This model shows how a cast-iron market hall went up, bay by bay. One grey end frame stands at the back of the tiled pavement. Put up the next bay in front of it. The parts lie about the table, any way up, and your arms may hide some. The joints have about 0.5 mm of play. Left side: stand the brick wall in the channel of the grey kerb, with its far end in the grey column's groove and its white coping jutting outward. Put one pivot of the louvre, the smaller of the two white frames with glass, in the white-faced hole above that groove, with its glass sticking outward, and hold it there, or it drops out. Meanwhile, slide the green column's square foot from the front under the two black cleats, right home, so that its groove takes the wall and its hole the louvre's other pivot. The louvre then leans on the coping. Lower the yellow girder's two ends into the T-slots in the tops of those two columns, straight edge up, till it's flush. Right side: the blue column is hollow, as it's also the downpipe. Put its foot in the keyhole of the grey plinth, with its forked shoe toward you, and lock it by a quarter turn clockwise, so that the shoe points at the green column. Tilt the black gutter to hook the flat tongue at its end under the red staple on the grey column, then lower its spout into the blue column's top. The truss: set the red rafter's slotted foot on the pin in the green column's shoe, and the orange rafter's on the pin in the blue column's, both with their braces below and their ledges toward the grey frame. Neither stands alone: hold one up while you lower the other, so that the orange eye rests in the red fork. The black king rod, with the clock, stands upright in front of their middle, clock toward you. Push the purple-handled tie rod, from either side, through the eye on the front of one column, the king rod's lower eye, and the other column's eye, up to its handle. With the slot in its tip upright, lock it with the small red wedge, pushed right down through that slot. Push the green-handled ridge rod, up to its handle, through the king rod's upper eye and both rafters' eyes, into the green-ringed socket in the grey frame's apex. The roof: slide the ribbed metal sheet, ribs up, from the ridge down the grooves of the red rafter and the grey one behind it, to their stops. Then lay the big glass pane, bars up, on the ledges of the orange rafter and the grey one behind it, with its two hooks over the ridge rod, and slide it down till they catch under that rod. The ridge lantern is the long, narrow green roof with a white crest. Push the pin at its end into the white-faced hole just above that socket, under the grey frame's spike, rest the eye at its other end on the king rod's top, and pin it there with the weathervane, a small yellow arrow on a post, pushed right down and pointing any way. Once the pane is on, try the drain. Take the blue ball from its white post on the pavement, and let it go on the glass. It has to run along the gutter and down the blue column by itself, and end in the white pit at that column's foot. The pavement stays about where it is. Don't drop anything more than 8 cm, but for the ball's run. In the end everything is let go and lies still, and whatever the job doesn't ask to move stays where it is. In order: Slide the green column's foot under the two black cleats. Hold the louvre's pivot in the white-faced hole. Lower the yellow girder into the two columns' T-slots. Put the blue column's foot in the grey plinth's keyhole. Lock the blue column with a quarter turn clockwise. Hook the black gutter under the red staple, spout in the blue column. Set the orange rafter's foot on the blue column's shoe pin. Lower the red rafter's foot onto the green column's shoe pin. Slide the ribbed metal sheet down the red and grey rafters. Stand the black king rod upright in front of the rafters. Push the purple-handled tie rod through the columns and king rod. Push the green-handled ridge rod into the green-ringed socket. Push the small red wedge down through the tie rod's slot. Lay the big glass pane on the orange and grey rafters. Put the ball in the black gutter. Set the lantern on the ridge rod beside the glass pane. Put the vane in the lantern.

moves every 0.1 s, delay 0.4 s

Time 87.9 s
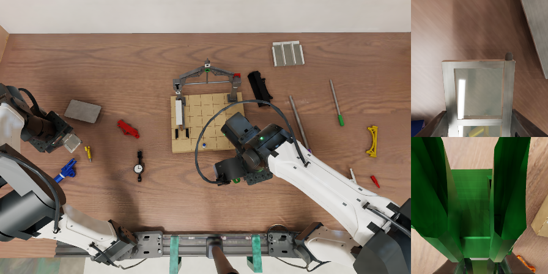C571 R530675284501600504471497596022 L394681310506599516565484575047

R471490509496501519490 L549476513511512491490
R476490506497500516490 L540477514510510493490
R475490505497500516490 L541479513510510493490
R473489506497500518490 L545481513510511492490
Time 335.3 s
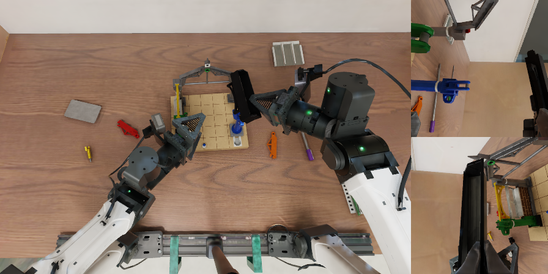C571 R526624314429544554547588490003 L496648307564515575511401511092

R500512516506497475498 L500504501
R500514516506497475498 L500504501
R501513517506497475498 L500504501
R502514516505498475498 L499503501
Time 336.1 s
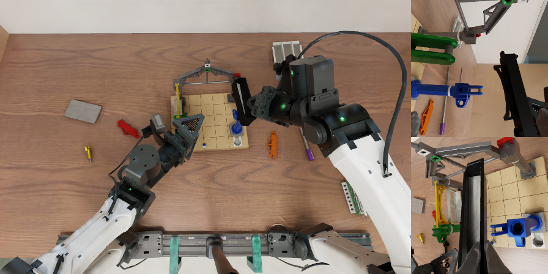C571 R526638318456574550585552497003 L495650308564517575513402511092

R500502515505500487498 L500502500
R498502514504499489498 L500502500
R498501516503500493498 L500502500
R497497517503500496498 L500502500
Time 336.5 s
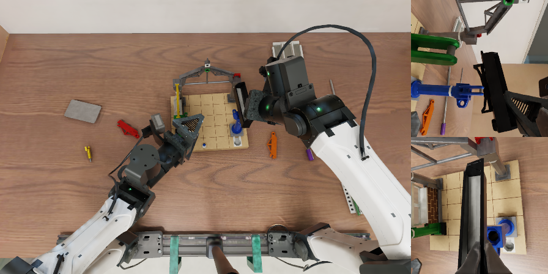C571 R528645321472582550595533499003 L495650308564517575513402511092

R496494517503500498498 L500502500
R495494517503500499498
R495493515
R495493516503500501498
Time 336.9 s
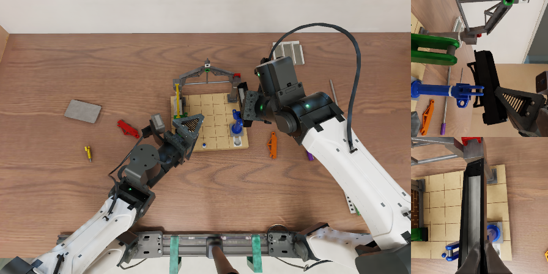C571 R529648323480584550597523500003 L495650308564517575514402511092

R495493517503501501498
R495492516503501502498
R495491514503500502498
R495491512503500502498
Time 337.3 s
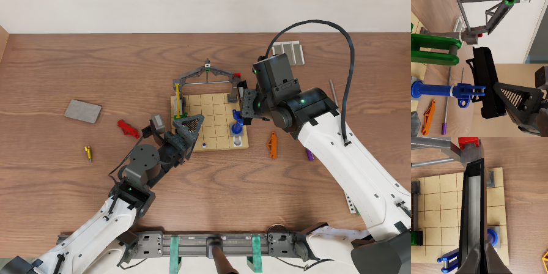C571 R529650325482585550598521501003 L495651308564518575514402511092

R495491511503500502498
R495491511503501502498
R495491511503501502498
R495491511503501502498
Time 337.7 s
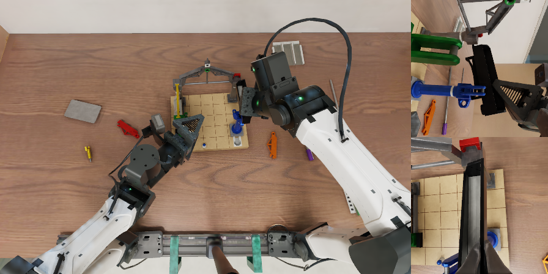C571 R528650326482585550598520501003 L495651308564518575514402511092

R495491511503501502498
R495491511503501502498
R496493509503501502498
R498495506
R498495506
R498496505
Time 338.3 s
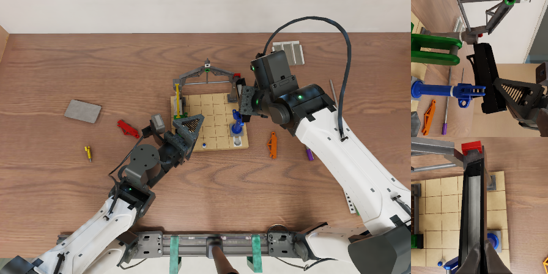C571 R528649327481584551598521501003 L495651308564518575514402511092

R498496505
R498496505
R498496505
R498496505
R498496505
R498496505
R498496505
R498496505
R498496505
R498494506
R497491507503500501498
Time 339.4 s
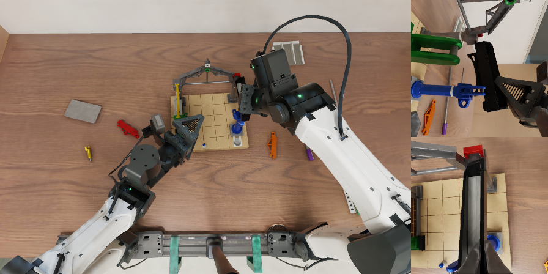C571 R527649327481584551598521501003 L495651308564518575514402511092

R498493506
R498496505502500501498
R498496505
R498496505
R498496505
R498496505
R498496505
R498496504
R498496505
R498496504
R498496505
R498496505
R498496504
R498496504
R498496505
R498496504
R498496504
R498496505
R499496504
R498496504
R498497504
R498496504
R498497504
R498496505
R498496504
R498496504
R499496504
R498496504
R498496505
R498496504
R499496504
R499496504
R498496504
R498496504
R498497504
R497495507503499500498
R495494509504499500498
R495493509504499500498
R496494508504499500498
R498493507504499500498
R499493507504500500498
R498493507504500500498
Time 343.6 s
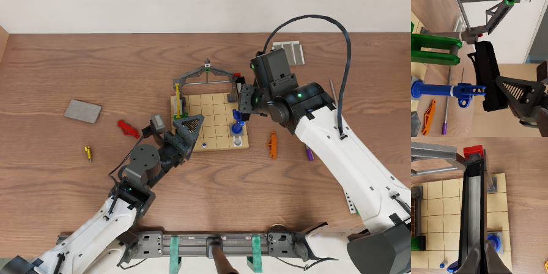C571 R527649327481584551598521501003 L495651308564518575514402511092

R498493507504499500498
R499493507504500500498
R499493507504500500498
R498493507504499500498
R498493507504500500498
R498493507504500500498
R499493507504500500498
R499493507504500500498
R499493507504500500498
R499493507504500500498
R499493507504500500498
R498491508504500500498
R497489509505500500498
R498491508504500500498
R499493506504500500498
R499493506504500500498
R499493506504500500498
R499494506504500500498
R499494506504500500498
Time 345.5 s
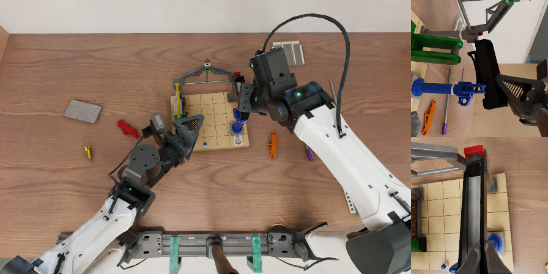C571 R527649328481584551598521501003 L495651308564518575514402511092

R499494506503500500498
R499494506503500500498
R499493506504499500498
R499493506504499500498
R498494506504499500498
R498494505504499500498
R498494505503499500498
R499494506503500500498
R499493506504500500498
R498490507504499500498
R497487508505499500498
R498490507505499500498
R499493506504500500498
R499494505503500500498
R499494505503500500498
R499494505504500500498
R499494505504499500498
R499494505503499500498
R499494505503500500498
R499494505504499500498
R499494505504499500498
R499494505503499500498
R499494505503499500498
R498493505504499500498
R498494505504499500498
R498494505503499500498
R499494505503499500498
R499494505504499500498
R498494505504499500498
R498494505503499500498
R499494505503499500498
R499494505504499500498
R498494505504499500498
R498494505503499500498
R499494505503499500498
R499494505504499500498
R498494505504499500498
R498494505503499500498
R499494505503499500498
R499494505504499500498
R498494505504499500498
R498494505503499500498
R498494505503499500498
R498494505503499500498
R498494505504499500498
R499494505504499500498
R499494505503500500498
R499495504
R500498501501500500498
R500500500
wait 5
R501498503
R502496506502500499498
R502495508503499499498
R501493509504498499498
R500493509504498499498
R500493509504498499498
R500493509504499500498
R500493508504499500498
R500493508504499500498
R500493508504499500498
R500493508504499500498
R500493508504499500498
R500493508504499500498
R500493508504499500498
R500493508504499500498
R500493508504499500498
R500493508504499500498
R500493508504499500498
R500493508504499500498
R500493508504499500498
R500493508504499500498
R500493508504499500498
R500493508504499500498
R501493508504499500498
R500493508504499500498
R500493508504499500498
R500493508504499500498
R500493508504499500498
R500493508504499500498
R500493508504499500498
R500493508504499500498
R500493508504499500498
R500493508504499500498
R500493508504499500498
R501493508504499500498
R500493508504499500498
R500493508504499500498
R500493508504499500498
R500493508504499500498
R500493508504499500498
R500493508504499500498
R500493508504499500498
R500493508504499500498
R500493508504499500498
R501493508504499500498
R500493508504499500498
R500493508504499500498
R500493508504499500498
R500493508504499500498
R500493508504499500498
R500493508504499500498
R500493508504499500498
R500493508504499500498
R501493508504499500498
R500493508504499500498
R500493508504499500498
R501493508504499500498
R500493508504499500498
R500493508504499500498
R500493508504499500498
R500493508504499500498
R500493508504499500498
R500493508504499500498
R500493508504499500498
R500493508504499500498
R500493508504499500498
R500493508504499500498
R500493508504499500498
R500493508504499500498
R500493508504499500498
R500493508504499500498
R500493508504499500498
R500493508504499500498
R500493508504499500498
R500493508504499500498
R500494508504499500498
R500493508504499500498
R500494508504499500498
R500494508504499500498
R500494511504498499498
R500495514504498499498
R500495515505498499498
R501496516506499499498
R502497516507499499498
R503498514507499499498
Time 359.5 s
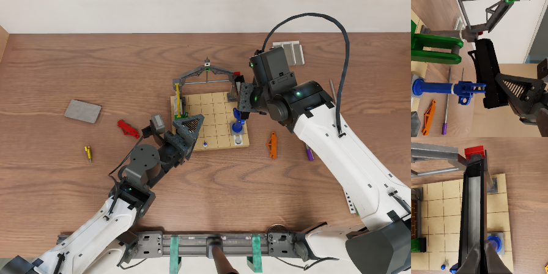C571 R527649329481584551598521502003 L495651308564518575514402511092

R504498511506500499498
R504499507504501500498
R504500505503501500498
R504500505503501500498
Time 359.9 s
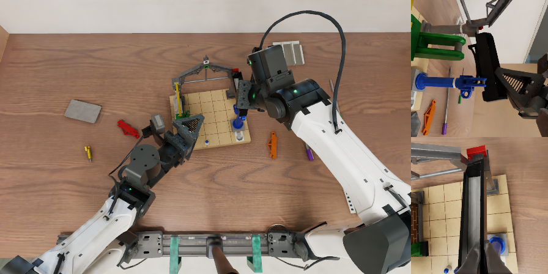C571 R526649332481582554598520505003 L495651308564518575514402511092

R504500505503501500498
R504500504503501500498
R504500504
R504500504
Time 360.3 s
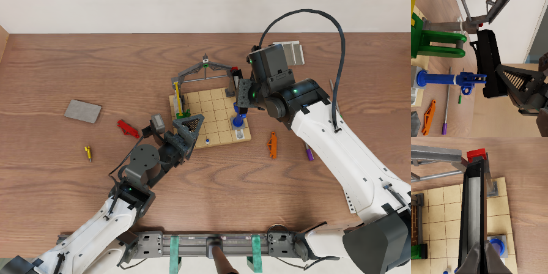C571 R526648332480581555598520506003 L495651308564518575514402511092

R505501502
R506507496
R506507496
R506507496
R506507496
R506507496
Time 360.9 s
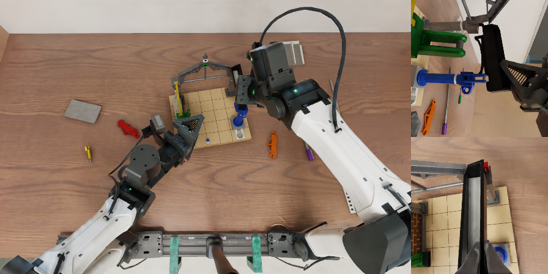C571 R525647335479579558598521506003 L495651308564518575514402511092

R506507496
R507507499498497499498
R507507502498492499498
R507509502497494499498
R506510501497497499498
R503509500497499499498
R501509500
R502507502499498498498
R502505503500497497498
